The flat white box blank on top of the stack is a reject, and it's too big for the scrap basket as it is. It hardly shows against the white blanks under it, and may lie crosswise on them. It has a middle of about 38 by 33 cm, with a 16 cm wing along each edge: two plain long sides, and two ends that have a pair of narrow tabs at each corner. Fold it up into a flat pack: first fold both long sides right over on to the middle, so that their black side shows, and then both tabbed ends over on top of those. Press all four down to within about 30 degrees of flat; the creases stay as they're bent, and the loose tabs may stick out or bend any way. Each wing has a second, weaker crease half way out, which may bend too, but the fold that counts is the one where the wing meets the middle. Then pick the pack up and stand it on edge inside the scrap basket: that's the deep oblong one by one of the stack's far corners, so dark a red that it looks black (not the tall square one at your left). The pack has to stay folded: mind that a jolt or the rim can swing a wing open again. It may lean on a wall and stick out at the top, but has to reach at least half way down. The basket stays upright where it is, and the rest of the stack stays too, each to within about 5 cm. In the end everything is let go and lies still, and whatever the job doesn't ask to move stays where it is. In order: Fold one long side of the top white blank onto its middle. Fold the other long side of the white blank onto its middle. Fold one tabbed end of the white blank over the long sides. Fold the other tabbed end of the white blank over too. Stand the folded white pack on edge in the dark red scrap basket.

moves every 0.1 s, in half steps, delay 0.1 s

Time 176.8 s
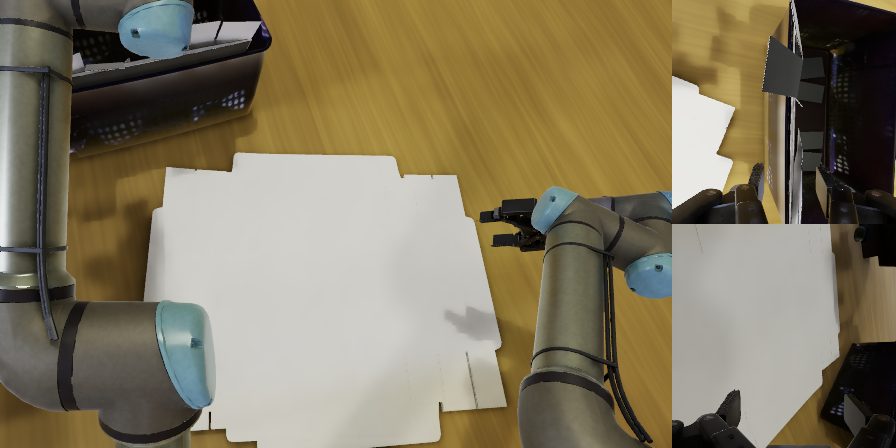C562 R605712360425564516437423513085 L456665417484593534460462584045

hold
hold
hold
hold
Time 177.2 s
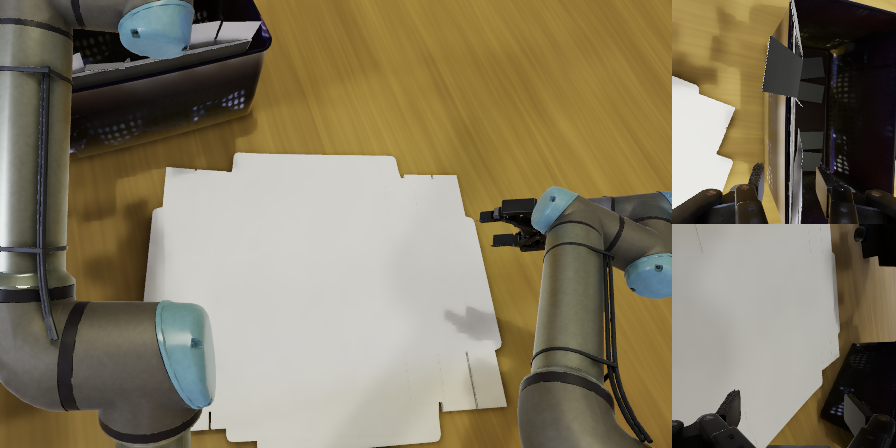C562 R605712360425564516437423513085 L456665417484593534460462584045

done
